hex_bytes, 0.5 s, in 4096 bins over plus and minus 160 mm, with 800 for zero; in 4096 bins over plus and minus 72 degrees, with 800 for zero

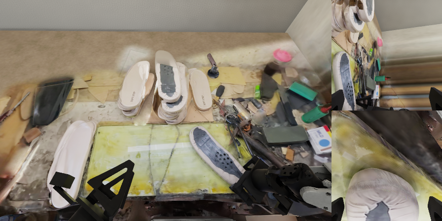R 257 560 76, -19 97 17, -72 -2 -69, 89. L -76 355 62, 56 10 82, 18 -98 0, 89. Camera 585, 1 85 52, 100 -1 0

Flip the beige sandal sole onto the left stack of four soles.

7E07E18888047FF80000080080080080080080000D
